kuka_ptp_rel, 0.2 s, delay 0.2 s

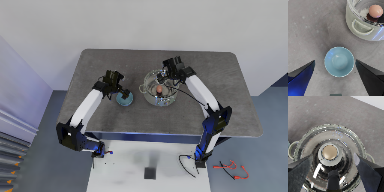R joints 29 103 103 -50 0 0, 429 -81 234, 54 29 -79, 47 -88 0, 81. L joints -18 79 72 -47 2 18, 346 189 199, 53 -21 -82, -55 -82 -14, 80. Camera -164 21 987, 51 3 -86, 5 -100 -1

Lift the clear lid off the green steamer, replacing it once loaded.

R: PTP_REL {A1 0.19, A2 1.26, A3 2.11, A4 -1.28, A5 0.13, A6 0.21}
R: GRIP(80.2)
L: PTP_REL {A1 -0.55, A2 2.80, A3 4.11, A4 -3.16, A5 -0.55, A6 0.60}
L: GRIP(79.5)
